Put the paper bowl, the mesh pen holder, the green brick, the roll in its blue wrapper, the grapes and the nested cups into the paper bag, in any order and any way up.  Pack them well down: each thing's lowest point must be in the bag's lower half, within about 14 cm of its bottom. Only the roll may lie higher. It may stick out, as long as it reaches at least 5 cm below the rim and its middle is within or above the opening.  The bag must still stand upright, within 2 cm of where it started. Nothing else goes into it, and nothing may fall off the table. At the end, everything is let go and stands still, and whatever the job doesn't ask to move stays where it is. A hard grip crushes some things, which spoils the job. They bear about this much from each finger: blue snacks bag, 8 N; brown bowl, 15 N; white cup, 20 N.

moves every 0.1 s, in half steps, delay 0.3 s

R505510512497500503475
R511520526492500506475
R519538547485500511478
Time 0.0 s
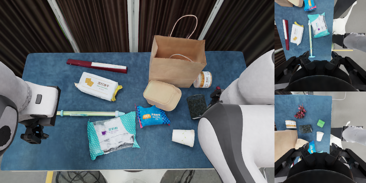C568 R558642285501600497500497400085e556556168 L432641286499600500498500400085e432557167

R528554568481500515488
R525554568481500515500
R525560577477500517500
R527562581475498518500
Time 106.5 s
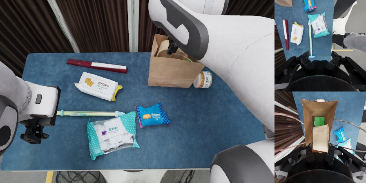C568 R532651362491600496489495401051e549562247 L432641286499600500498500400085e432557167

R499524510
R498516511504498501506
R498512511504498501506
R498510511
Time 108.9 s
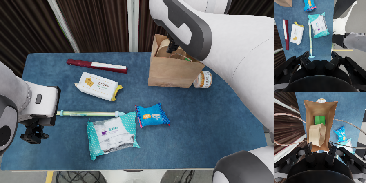C568 R531644361489599500491498400070e549559243 L432641286499600500498500400085e432557167

R478536405498504493500
R482530422500504494500
R480530420501502493500
R479530419504500493500
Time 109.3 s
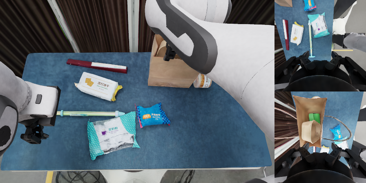C568 R526646351488599497491496400085e550556237 L432641286499600500498500400085e432557167

R477536412504498493500
R482528424504498493500
R482532424502496491500
R482536424504494490500
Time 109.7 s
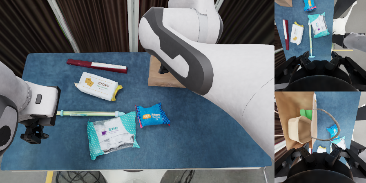C568 R522652342489599497493496400085e550553231 L432641286499600500498500400085e432557167

R479542419504492490500
R482534433505494491500
R481538432505492491500
R482542433507490490500
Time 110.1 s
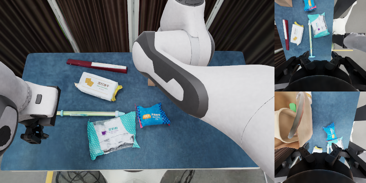C568 R518659332490599496497496400085e551552226 L432641286499600500498500400085e432557167

R481548426507488490500
R486538438505492491500
R486544441505492491500
R486550444505490491500
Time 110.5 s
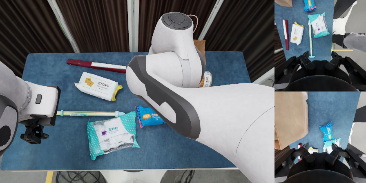C568 R514666323492600497503497400085e551551223 L432641286499600500498500400085e432557167

R484560443505488491500
R488546454505490491500
R490548461505490491500
R491546471504492493500
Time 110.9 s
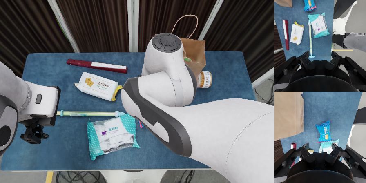C568 R511674315494600497509498400085e550551221 L432641286499600500498500400085e432557167

R492548476504492493500
R492548479504492493500
R492542485504492493500
R492536490503494494500
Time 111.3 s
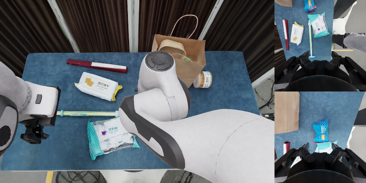C568 R509681310496600498514499401085e549551222 L432641286499600500498500400085e432557167

R494530495503496494500
R494526497503496494500
R494524497503496494500
R494524497503496494500
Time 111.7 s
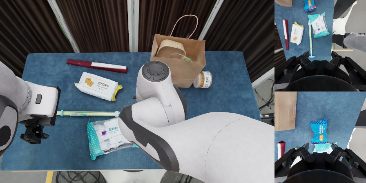C568 R508687307497600498517499401085e548551224 L432641286499600500498500400085e432557167

R494524497501496496500
R494520497
R496516499
R494510500
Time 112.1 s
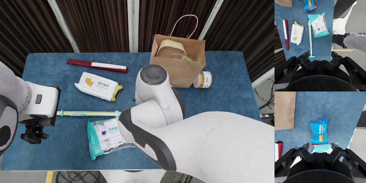C568 R508689307498600499518499402085e547552225 L432641286499600500498500400085e432557167

R494506500
R494504500
R496504502
R496504502
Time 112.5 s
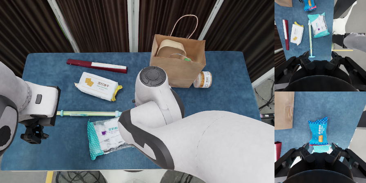C568 R508691306498600498518499402085e546552226 L432641286499600500498500400085e432557167

R499504501
R502502504
R504502504
R504500504
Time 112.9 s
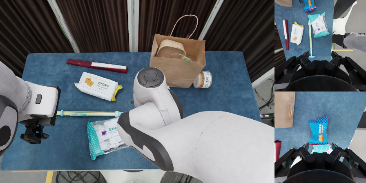C568 R507691306499600499520499402085e546552226 L432641286499600500498500400085e432557167

R502498504
R500498503
hold
hold
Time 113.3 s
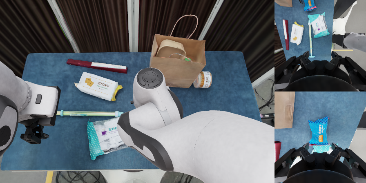C568 R508692306499600499519499402085e546553227 L432641286499600500498500400085e432557167

hold
R502508504500502500500
R505520507500504500500
R506542508500506500500
R508562510500508500500
R507578507499506499500
R506584505
